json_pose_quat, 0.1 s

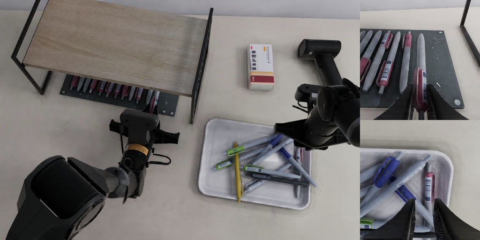R 356 -267 69, 0 1 -100, -9 -100 -1, 19. L 434 87 38, 91 -15 -38, -16 -99 0, 12. Camera 81 0 877, 37 2 -93, 5 -100 0
{"right": {"position": [0.356, -0.267, 0.069], "rotation": [0.005, -0.999, 0.046, 0.002], "gripper": 0.019}, "left": {"position": [0.434, 0.087, 0.038], "rotation": [0.045, 0.827, -0.067, 0.556], "gripper": 0.012}}

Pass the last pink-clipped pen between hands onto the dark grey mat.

{"right": {"position": [0.358, -0.272, 0.065], "rotation": [-0.002, -0.999, 0.038, 0.003], "gripper": 0.020}, "left": {"position": [0.434, 0.087, 0.037], "gripper": 0.000}}
